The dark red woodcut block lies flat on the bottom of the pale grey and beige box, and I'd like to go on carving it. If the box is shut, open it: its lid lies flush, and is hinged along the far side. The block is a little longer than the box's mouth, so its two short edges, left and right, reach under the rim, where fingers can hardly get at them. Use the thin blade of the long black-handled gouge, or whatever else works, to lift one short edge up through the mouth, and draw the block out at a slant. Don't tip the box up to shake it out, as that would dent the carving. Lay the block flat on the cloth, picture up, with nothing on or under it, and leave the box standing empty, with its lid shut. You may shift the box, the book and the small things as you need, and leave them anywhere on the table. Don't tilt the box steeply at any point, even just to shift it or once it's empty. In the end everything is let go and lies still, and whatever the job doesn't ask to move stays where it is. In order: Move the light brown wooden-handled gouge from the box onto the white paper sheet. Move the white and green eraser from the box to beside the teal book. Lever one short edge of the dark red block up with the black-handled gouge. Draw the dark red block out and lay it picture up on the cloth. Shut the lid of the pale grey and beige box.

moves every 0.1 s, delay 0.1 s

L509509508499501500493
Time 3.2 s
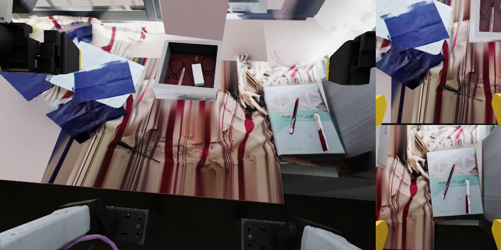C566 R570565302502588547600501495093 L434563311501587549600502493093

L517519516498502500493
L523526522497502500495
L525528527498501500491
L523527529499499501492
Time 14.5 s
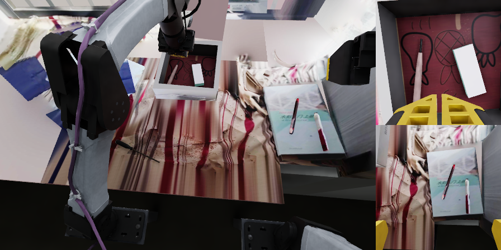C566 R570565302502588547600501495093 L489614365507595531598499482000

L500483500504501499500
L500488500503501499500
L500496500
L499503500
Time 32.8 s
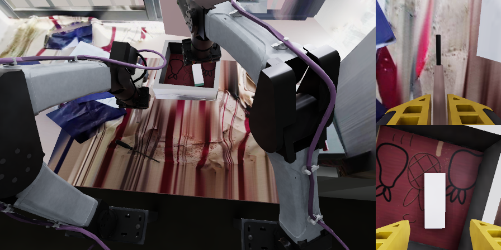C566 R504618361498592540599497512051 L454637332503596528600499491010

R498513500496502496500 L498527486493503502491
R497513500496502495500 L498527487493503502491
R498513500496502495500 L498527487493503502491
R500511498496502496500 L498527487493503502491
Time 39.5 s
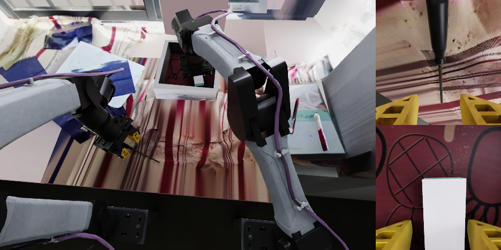C566 R502639363504595529599492511047 L452633291527595484546503589034

R501508498 L501489498501497500500
R501508498 L501489497501497500500
R501508498 L501489497
R501508499 L501489497
R501508498 L501489497
R501508498 L501489497
R501507499 L501490497
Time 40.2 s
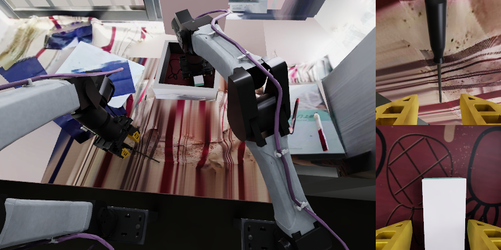C566 R502639363504595529599492511047 L452632292527595485545501589034

R501508498 L500493495
R501507498 L500496495
R502508498 L500497495
R501508498 L500497496
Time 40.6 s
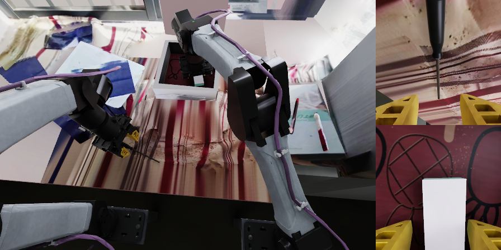C566 R502639363504595529599492511047 L452631292527595487544500590034

R501507498 L500497496
R501508498 L500497497
R501507498 L500497497
R501508498 L500497497
R501507498 L500497497
R501507498 L500497497
R501508498 L500498498
R501508498 L500498499
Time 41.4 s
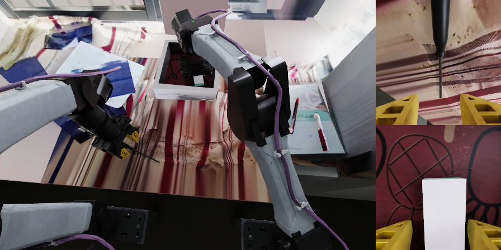C566 R502639363504595529599492511047 L452630291527595486543501590034

R501507498 L500498501
R501507498 L500498501
R501507498 L500498502
R501507498 L500498502
R501508498 L500498502
R501508498 L500498502
R502507498 L500498502
R501507498 L500498502
R501508498 L500499502
R501508498 L500499502
R501508498 L500499502
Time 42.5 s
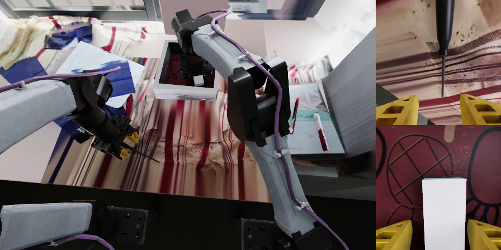C566 R502639363504595529599492511047 L452630290527595485543502590034

R501508498498500500476 L501507501
R501507498498500500476 L502515500
R503507497498500499464 L503522499
R504507497498500498467 L504529497
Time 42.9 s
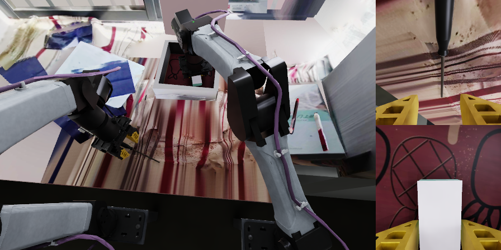C566 R501639363503595530599494511033 L452631290527595486543501590034

R504507497498500498467 L503529498
R504507497498500498467 L503528500
R503495499500500499490 L503525502501501500496
R502483501502500500490 L503523501
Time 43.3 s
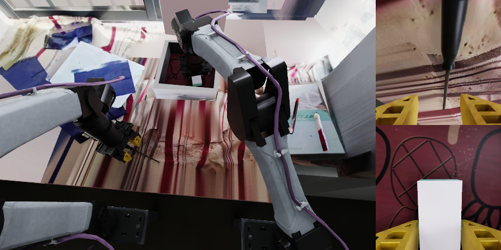C566 R501639363503595530599494511033 L452637289527595486542501591033

R501471504504500501490 L503522500
R500459506506500501490 L503522499
R499445505508500502490 L503522499
R499433503509500502490 L502522498
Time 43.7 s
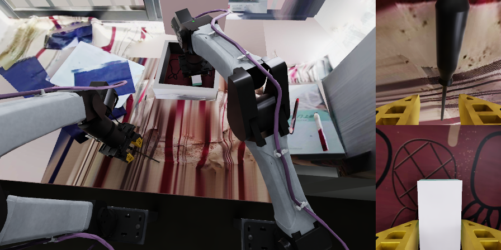C566 R501638364502595531599494511033 L453640290527595487542501591031

R501425497509500501490 L502518498
R502427497509500501490 L502514497
R502416495511500502490 L502512497
R503420497511500502490 L502512497
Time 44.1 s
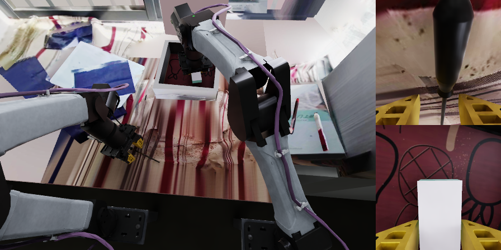C566 R501634364502595531599494511033 L453642290527595487542501591031

R502426498511500502490 L502512497
R503434497510500501490 L502512497
R513435491508500501490 L502512497
R523431486508500501490 L502512497
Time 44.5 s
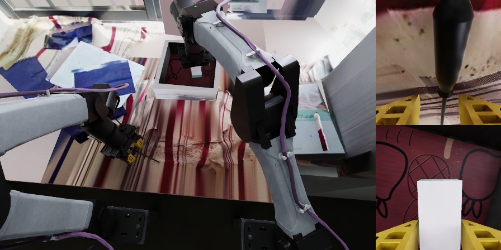C566 R501628364501594534599495511033 L453642290527595487542501591031

R520432487509500501490 L502512497
R528436491510499503490 L502512497
R535446494509499503490 L502512497
R538457492507498503490 L502512497
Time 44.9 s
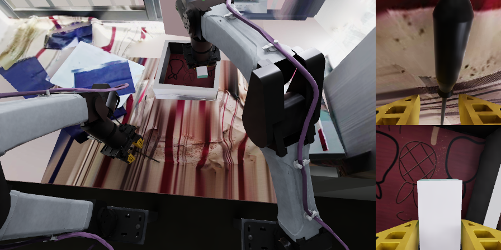C566 R508622358502595532599495510033 L453642290527595487542501591031

R540459493507498504490 L502512497
R538459492508496504490 L502512497
R537457491509495505490 L502512497
R524454497510495504490 L502512497
